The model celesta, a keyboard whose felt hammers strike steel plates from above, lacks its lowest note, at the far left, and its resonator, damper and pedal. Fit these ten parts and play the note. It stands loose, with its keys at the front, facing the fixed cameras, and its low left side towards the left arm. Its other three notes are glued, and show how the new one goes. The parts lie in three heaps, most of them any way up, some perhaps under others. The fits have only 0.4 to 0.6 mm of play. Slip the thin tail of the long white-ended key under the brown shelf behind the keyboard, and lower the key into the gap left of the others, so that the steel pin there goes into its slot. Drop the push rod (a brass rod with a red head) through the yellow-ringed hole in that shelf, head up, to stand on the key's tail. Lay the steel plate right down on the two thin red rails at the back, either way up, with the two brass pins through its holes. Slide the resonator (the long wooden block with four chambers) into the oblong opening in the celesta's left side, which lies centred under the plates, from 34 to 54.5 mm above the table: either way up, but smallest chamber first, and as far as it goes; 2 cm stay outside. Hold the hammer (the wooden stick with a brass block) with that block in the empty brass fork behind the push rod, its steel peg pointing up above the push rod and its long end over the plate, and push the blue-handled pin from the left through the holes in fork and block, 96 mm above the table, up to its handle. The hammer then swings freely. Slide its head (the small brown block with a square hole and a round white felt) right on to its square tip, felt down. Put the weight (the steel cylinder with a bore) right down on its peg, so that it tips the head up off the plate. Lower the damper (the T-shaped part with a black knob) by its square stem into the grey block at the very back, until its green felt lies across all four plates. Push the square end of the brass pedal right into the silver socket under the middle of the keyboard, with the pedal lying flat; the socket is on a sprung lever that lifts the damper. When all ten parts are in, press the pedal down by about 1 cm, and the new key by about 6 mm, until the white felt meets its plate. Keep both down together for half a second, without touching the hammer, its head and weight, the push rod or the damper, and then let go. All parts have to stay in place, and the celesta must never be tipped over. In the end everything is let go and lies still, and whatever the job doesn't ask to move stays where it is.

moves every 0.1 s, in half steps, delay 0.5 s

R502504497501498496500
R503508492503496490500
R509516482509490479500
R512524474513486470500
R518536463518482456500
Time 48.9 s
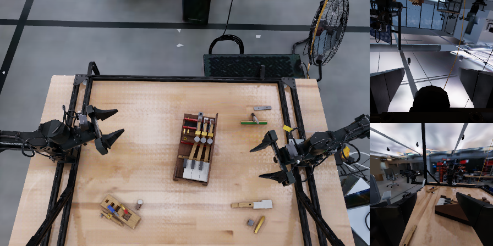C566 R560710310403496476476500597080 L450708346592491539463516591080

R522542459520478447500
R526546457521476443500
R527546455522474441500
R528546453522474441500
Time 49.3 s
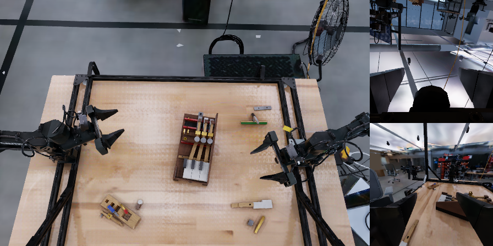C566 R561713307405509471470498595080 L450708346592491539463516591080

R527544455522476441500
R527546455522476441500
R527544455522476444500
R525538461520476450500
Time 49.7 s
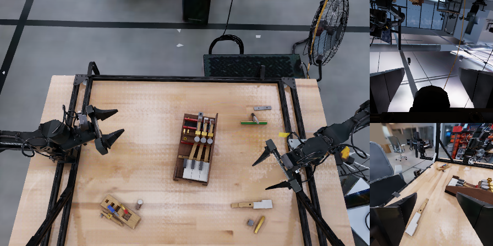C566 R566722299422548461454498589080 L450708346592491539463516591080

R523534467517480455500
R517528475512486464500
R514520478512488471500
R509514484509492482500
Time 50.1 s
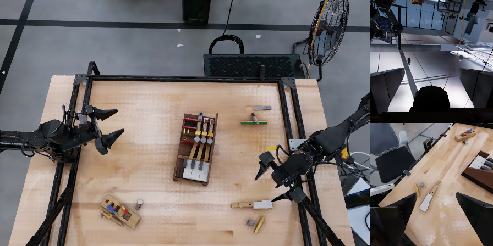C566 R572732290456581461441507580080 L450708346592491539463516591080

R507510490504494488500
R504504495502498494500
hold
hold
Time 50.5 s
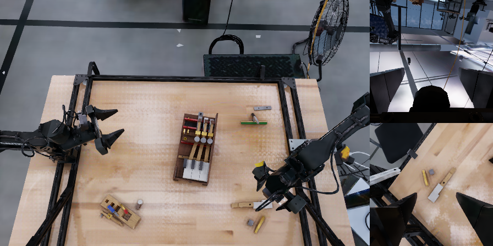C566 R575737285483593467435515575080 L450708346592491539463516591080

hold
hold
hold
R497504500501504498460
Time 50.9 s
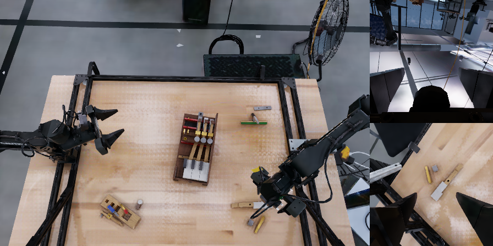C566 R576738283488594468434517573080 L450708346592491539463516591080

R492508501505510496460
R482516501509522492462
R473522502513534490482
R465530503519546485493
R459536504522554481500
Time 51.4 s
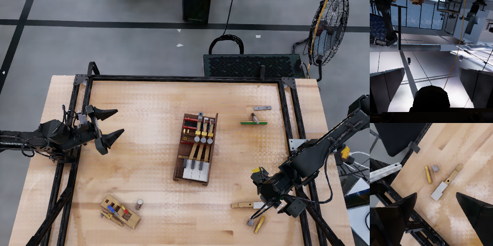C566 R576738283489594469434517574068 L450708346592491539463516591080

R460534503521552483500
R468532503521546483500
R473526502515538487500
R476520502513532490500
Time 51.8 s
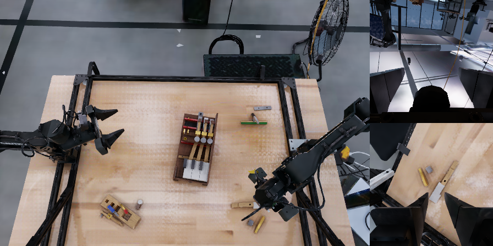C566 R571743284490597480453513587031 L450708346592491539463516591080

R484512501508520493500
R492508501505512496500
R496504502503506500500
hold
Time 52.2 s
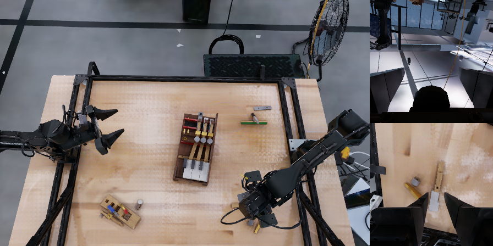C566 R565749284497600496485504599031 L450708346592491539463516591080

hold
hold
R500506500
R500512500
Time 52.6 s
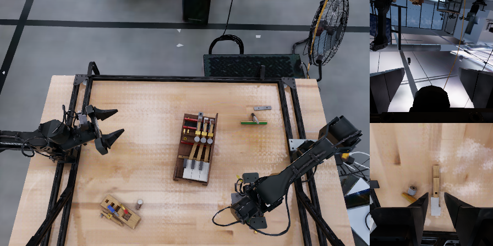C566 R562751284500600500495500600031 L450708346592491539463516591080

R498524499
R498532499500500497500
R501534498
R500530500
R500522500
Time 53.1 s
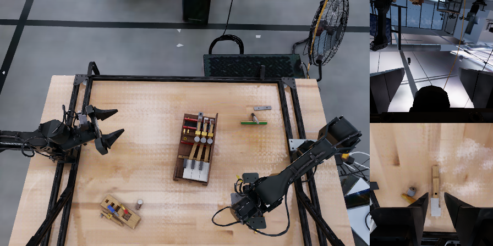C566 R562752284500600500495500600031 L450708346592491539463516591080

R500516500
R500510500
R502506501
hold
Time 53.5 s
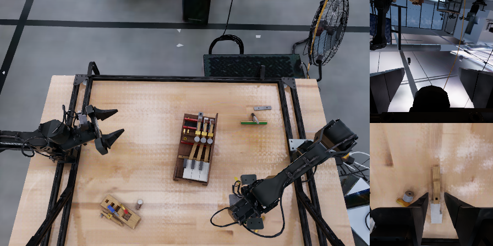C566 R562757284501600501495499600031 L450708346592491539463516591080

hold
hold
hold
hold
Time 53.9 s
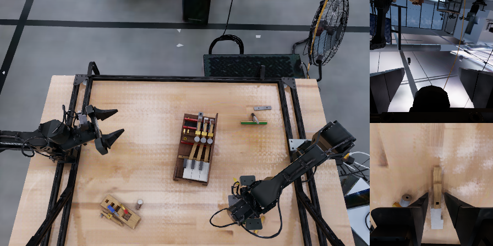C566 R562760284501600501495499600031 L450708346592491539463516591080

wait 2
R500502500500500500470
R500500500499500502470
R500500500500500500482
R500500500500500500487
R498500499500500500487
R500500500500498500487
hold
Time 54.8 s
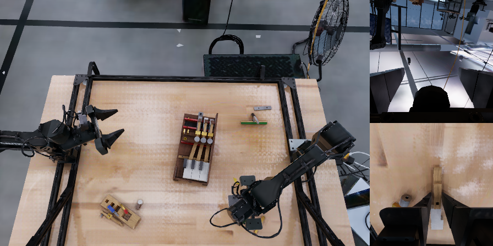C566 R562761284501600500495500600014 L450708346592491539463516591080

hold
hold
hold
R500494500
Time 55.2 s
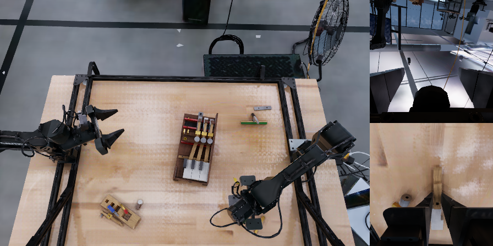C566 R562761284501600500495500600014 L450708346592491539463516591080

R500488500
R499472502500502500490
R496458502499504502490
R474440518499524502490
R450430532497544500490
R428420548495562496490
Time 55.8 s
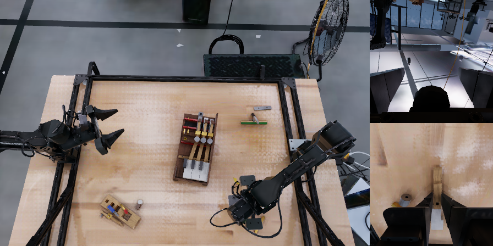C566 R562760285501600501495499600014 L450708346592491539463516591080

R420418552494570495490
R418422555494574495490
R418428555495574496490
R414448557495574496490
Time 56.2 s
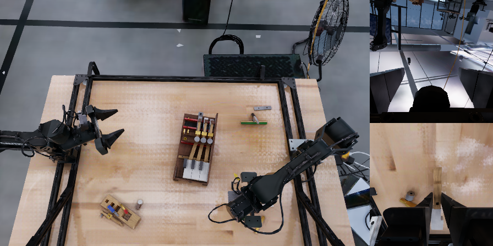C566 R557749288501600500510500599014 L450708346592491539463516591080

R412464559494576495490
R411492561494576495490
R410510562495574496490
R407534563495572496490
